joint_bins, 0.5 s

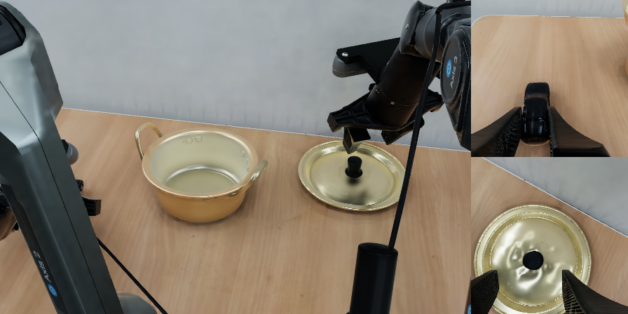R joints 4 110 -80 13 45 -30, 440 -66 88, 33 20 -92, 50 -87 -1, 59. L joints 58 105 -32 76 -45 -28, 293 354 36, 81 2 -59, 4 -100 2, 26. Camera -269 -5 590, 77 15 -62, 19 -98 0

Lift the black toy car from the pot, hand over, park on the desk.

128 128 128 127 128 129 155 128 138 129 118 125 142 0
